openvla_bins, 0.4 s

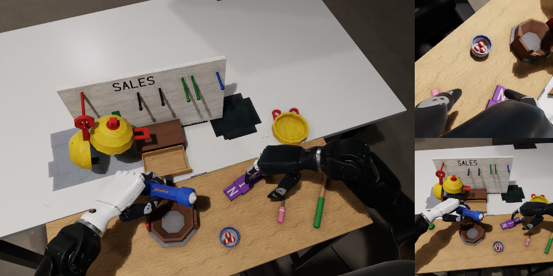R 119 118 790, -42 78 47, -85 -51 9, 52, tips -31 75 171, -33 144 178, -32 98 117, -52 101 114, -69 103 109. L -103 119 750, 67 10 73, 10 -99 4, 26, tips -7 88 173, -7 136 185, 6 98 122, 25 101 123, 44 103 122. Camera 862, 0 -50 -87

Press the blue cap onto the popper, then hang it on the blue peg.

139 130 135 134 132 123 127 128 128 128 128 128 128 128 128 128 128 128 128 128 128 128 130 125 130 134 120 133 0 128 128 128 128 128 128 128 128 128 128 128 128 128 128 128
